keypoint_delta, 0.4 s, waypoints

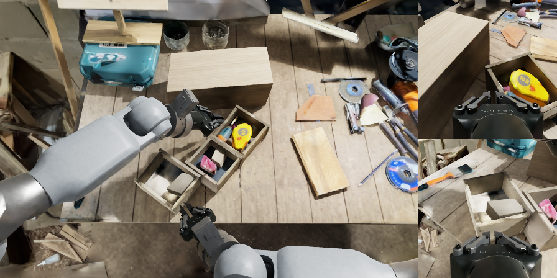R -66 794 146, -41 71 57, 80 -1 60, 9. L 44 783 398, 60 71 38, 53 1 -85, 10. Camera 858, 0 92 39, 100 0 0

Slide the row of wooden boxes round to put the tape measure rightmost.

R472499517504498507515498508 L527500493508499480508500491
